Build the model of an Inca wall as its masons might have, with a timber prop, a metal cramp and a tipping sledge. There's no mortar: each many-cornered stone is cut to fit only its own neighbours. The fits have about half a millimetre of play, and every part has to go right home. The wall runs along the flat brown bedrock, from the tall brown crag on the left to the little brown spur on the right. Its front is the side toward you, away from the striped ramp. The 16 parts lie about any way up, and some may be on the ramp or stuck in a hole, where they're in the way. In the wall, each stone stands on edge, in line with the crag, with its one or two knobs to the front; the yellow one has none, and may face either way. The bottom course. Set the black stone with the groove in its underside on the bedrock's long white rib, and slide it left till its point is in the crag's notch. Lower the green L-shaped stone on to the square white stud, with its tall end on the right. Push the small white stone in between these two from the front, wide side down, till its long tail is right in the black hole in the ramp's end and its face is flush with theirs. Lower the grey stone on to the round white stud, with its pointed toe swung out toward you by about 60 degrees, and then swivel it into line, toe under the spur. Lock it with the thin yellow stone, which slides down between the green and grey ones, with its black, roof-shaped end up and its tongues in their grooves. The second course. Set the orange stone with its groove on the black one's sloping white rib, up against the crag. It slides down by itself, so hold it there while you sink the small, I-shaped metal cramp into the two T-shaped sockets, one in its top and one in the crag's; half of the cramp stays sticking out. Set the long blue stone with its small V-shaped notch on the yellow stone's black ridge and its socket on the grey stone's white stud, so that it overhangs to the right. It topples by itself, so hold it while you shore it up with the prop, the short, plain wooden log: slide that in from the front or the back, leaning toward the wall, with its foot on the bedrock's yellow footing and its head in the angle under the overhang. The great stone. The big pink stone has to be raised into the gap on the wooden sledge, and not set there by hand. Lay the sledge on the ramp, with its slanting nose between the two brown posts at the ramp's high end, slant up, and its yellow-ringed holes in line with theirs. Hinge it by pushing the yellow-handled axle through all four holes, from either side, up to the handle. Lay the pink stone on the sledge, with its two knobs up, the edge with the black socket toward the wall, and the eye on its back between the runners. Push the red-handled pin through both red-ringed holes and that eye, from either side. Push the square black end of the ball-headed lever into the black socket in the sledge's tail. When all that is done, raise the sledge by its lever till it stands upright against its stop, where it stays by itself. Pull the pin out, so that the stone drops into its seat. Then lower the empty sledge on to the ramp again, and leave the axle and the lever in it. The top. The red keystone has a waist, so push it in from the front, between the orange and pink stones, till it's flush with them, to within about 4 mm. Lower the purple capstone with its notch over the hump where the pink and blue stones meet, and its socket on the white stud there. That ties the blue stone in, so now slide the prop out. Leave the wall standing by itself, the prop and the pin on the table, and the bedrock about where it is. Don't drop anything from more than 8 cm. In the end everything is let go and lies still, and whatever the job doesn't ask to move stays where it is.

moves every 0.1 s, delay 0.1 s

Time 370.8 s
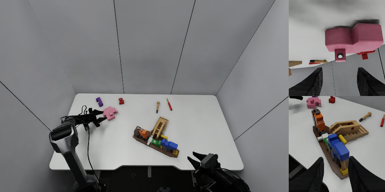C550 R562689311447545571580499560029 L438724391569552550448486585043

L501496501500500495500
L503493500501501496500
L504491500501501497500
L505491499501502497500
